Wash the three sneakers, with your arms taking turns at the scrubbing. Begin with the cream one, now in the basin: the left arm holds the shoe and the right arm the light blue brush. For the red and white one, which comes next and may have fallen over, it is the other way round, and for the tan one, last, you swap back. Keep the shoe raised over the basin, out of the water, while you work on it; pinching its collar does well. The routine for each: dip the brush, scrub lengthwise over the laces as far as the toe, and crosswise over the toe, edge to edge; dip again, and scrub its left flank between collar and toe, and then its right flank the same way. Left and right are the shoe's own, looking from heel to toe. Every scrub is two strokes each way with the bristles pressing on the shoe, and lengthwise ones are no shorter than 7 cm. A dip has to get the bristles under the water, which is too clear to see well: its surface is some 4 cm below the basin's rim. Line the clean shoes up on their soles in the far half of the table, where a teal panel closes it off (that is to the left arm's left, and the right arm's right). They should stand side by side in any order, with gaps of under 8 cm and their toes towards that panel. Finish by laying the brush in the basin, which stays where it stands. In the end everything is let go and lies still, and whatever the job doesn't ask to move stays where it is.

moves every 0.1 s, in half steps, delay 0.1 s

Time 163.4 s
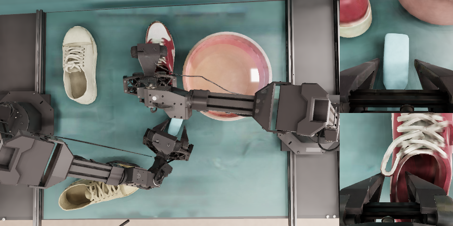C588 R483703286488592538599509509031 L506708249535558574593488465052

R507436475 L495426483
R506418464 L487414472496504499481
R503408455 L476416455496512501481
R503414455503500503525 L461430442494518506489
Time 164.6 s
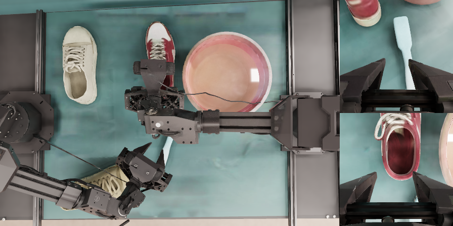C588 R490684273496589545600503502055 L490687230540568561585497447034

R510486467511508500500 L437484444492524510500
R511490468511510500500 L433488442492524512500
R513496469511510498500 L431490444493526513500
R514504467513510498500 L428492445492526512500
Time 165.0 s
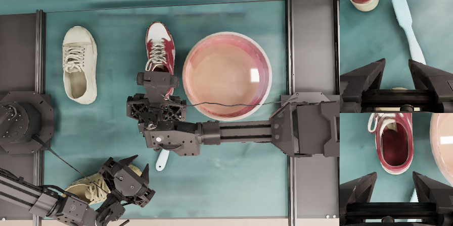C588 R492683269500586550600502496055 L480685220543574552577500436034

R516512467514510496500 L428492445491526514500
R516520467513510494500 L426496444491526514500
R514522478509506493500 L450498463495516509500
R514522479509506493500 L447502464495518509500
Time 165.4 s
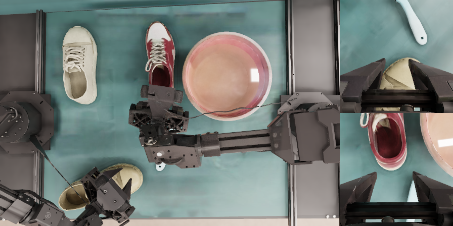C588 R494683264504583556599503490055 L469683211544579542567502426034

R518526479513508494500 L440502460494520511500
R523530472513510492500 L431502450492524512500
R517526476511506493500 L448504462495520509500
R517526476511506493500 L446506466494520511500
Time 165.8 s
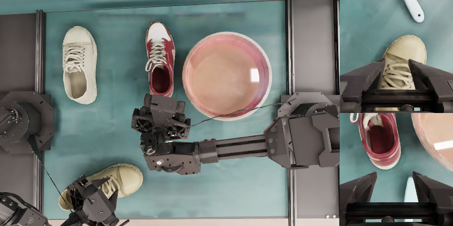C588 R497685261508580560599501484055 L460682203544583534558502419034

R519530475513508494500 L439510463493522513500
R522532474515512493500 L426510452491524514500
R516524478511506493500 L447508464495518509500
R516524478511506493500 L446510466495518509500
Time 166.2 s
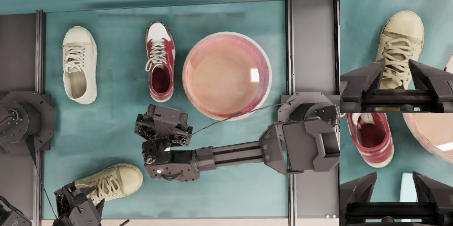C588 R499688257513576564598501479055 L451683196542587525548502412034

R518526479512508496500 L440514466494520511500
R521530476513508494500 L434514459493524513500
R518524479510506495500 L448512469495518509500
R517522483510506495500 L457512476495514507500
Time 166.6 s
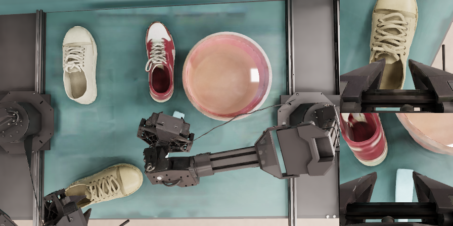C588 R501691255517573567597501475055 L443684191540590518539501408034

R515520486510506495500 L461512480497514508500
R514520486508504494500 L461512480497514508500
R514518486508502494500 L466512483498512506500
R511514487508502496500 L472510488498510506500
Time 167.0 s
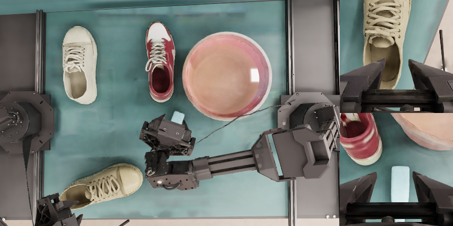C588 R503693252520570569596501471055 L436685186538592512531499405034

R510514489506502496500 L474510491499508504500
R510514491506502496500 L477510492499506504500
R510514491506502496500 L477510492499508504500
R510514491506502496500 L477510492499506504500
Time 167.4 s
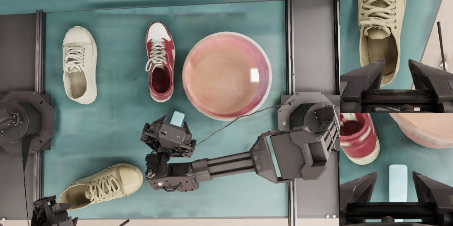C588 R504694252521568570595501470055 L433685184537593509528498404034

R508512488505502498500 L479508493499506504500
R508512490 L484508497
R506510494 L487508500
R506510494 L490508503
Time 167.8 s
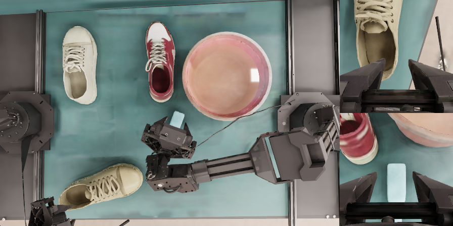C588 R505695251522567570595501469055 L431685182536593507526497403034

R506510494 L490508503
R506508494 L490508503
R506508494 L491508501
R506508496 L494504500
R503506497 L496504501
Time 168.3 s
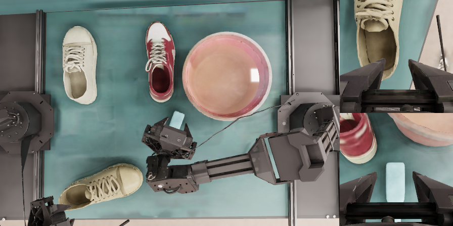C588 R505696250523567571595500469055 L431686183535593507525498403034

R502500501
hold
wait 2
R498516499 L509526505
R495532496 L518548509
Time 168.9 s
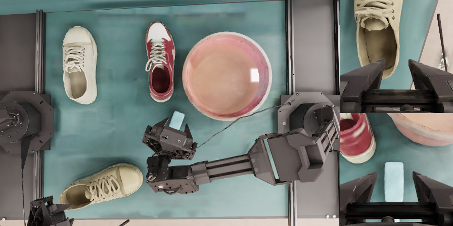C588 R506696250523566571595500469055 L430686183535593507525498403034

R494530498 L518546509
R498528499 L519546511
R499526497 L520544509
R501528498 L520544509
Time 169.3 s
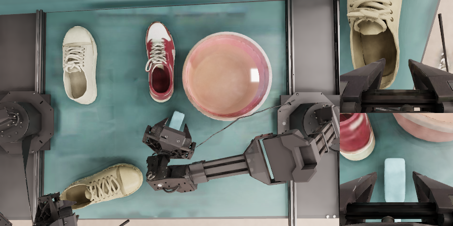C588 R505701250523566572595500469055 L432693183535593505523497403034

R501522498 L516534508
R501518498 L514530509
R501516498 L512528508
R501516498 L512526508
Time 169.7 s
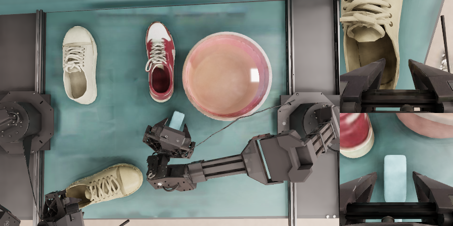C588 R505704250523566572595501469055 L434698183535593505523497403034

R501514498 L512526508
R501512498 L511522506
R501512498 L510522508
R501512498 L510522508
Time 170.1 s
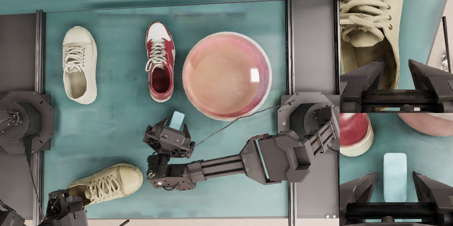C588 R505706250523566572595500469055 L435701184535593505523497403034

R501510498 L507518509
R501506498 L506512508
R501504498 L506510508
L506510508
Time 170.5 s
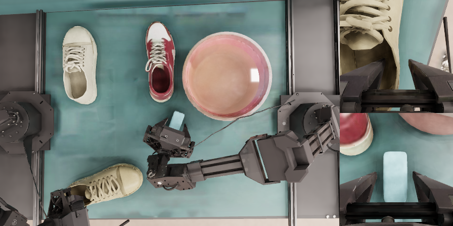C588 R505707250523566572595500469055 L435702184535593505523497403034

L504510508
R501504498 L506508508
L506506506
L501504503
hold
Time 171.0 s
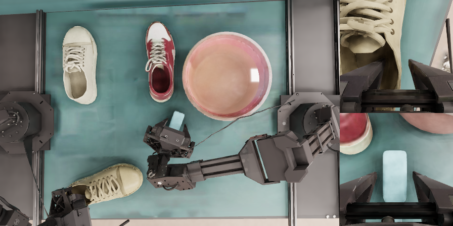C588 R505707250523566571595500469055 L436703185535593507524498403034

hold
hold
R499500502503500499460 L500500500501500498466
R499498502501500498460 L500500500501500498466
R499498502500500500460 L500500500502500501480
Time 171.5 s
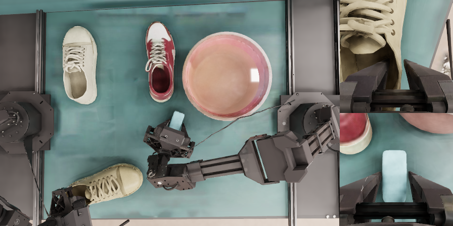C588 R505708250524566572595500469037 L436703185535593507525498403012

R498498499500500500469
R498498499500500500470
R497498501500500500470
hold
R498490499 L498494499
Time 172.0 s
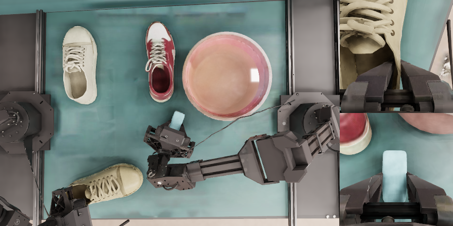C588 R505708250524566572595500469031 L436703185535593507525498403003

R498482499 L500486500
R500466500 L501472498
R498450499 L503458497
R497432503497494503490 L505438493495500496497
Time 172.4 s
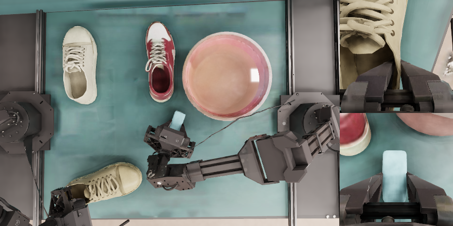C588 R506707250525565572595498469031 L436703186534594510525501403003

R495420502492488504490 L509420486492502493497
R499418508487482500490 L520418497496506492497
R507420515486480497490 L531424509501508490497
R513422522484476497490 L544432526508510488497
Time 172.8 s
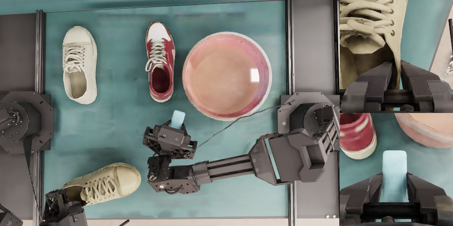C588 R505695250520568571597495477031 L436694187533594512523504403003

R518424528482474496490 L558436540514512486497
R521432535480474495490 L568440548518514485497
R525440538480472495490 L571444551519514483497
R521456531485480499490 L557452537514510484497
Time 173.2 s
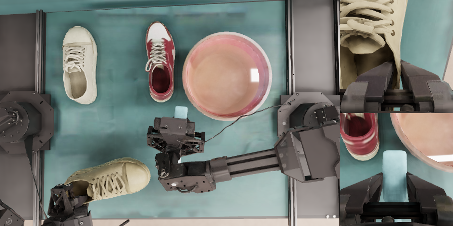C588 R508684254512574566599488496031 L443688195537591521515516402003

R523464531485480499490 L559454538514510484497
R528468533484478497490 L563454544516514485497
R528470535486478497490 L563456544514512484497
R530474540486480497490 L567456551516512485497
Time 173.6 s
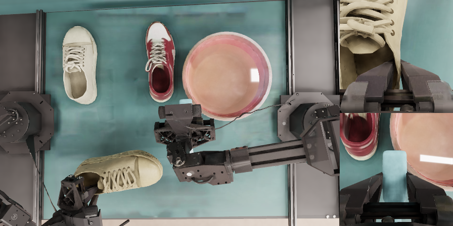C588 R512679258505580560598485512031 L451685203542586529508528404003

R532478541484478497490 L569454552519514483497
R532480541484478497490 L569456552519514483497
R535484544485478499490 L570458553519512483497
R537488545485478499490 L570460555521514484497
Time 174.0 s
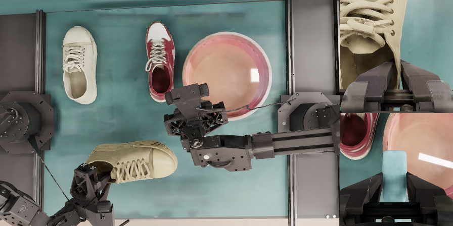C588 R516675264501584554595483525031 L460682212547581535503539408003

R537490545486478497490 L571462557522514485497
R535494544488478498490 L573464558524514485497
R536498542488478498490 L570468559524514485497
R536500542488478498490 L570466559524514485497
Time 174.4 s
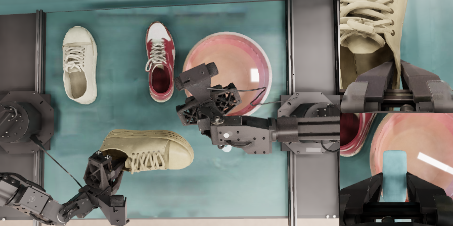C588 R522673271496589546590483541031 L470678222553573542497551414003

R525500530492486499490 L550472537517510489497
R525502530491488501490 L550474539517512489497
R528506533490482499490 L556470545521514488497
R533508539490480499490 L566466553524516487497
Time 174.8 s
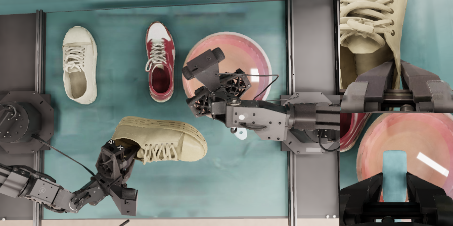C588 R528673277492592539582484554031 L480676231560565547493563423003

R525506532492488499490 L548472543517508489497
R523506530491488501490 L549472541516510491497
R525510530492484499490 L556468545520514490497
R531510539492482499490 L567462551523516489497
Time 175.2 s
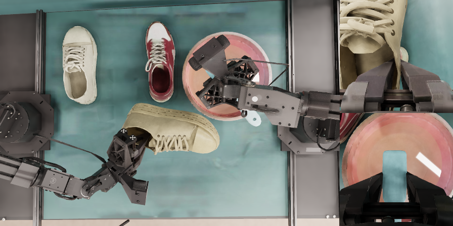C588 R533674283489594534575485564031 L487675240564558551489572431003

R522508529494490500490 L551464542515508488497
R522510527494488500490 L551462542515510488497
R523514530492482499490 L559458544519514488497
R529516538492482499490 L569454552524516487497
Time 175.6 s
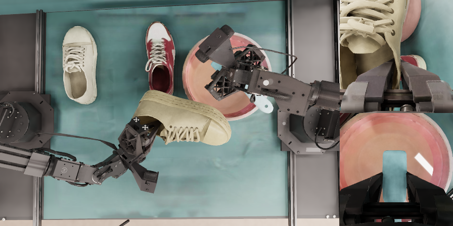C588 R537675288488595529567487573031 L495673249568551553485580441003

R520512528493492502490 L549458541515508488497
R518512526495490502490 L549456541515508488497
R520514526494484500490 L555454541517512489497
R523514531494484500490 L559452544520514490497
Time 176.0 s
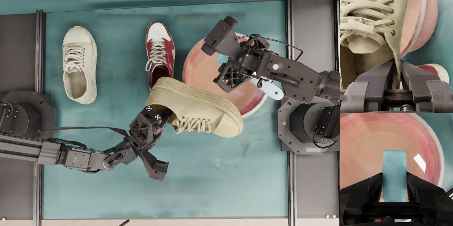C588 R541677293486596524559489580031 L503672257572545554483586451003

R518514526496492501490 L543458539514510490497
R515512518495494502490 L537458532512508489497
R512512515495492502490 L536456524510508489497
R512510515495494502490 L535456521510508489497
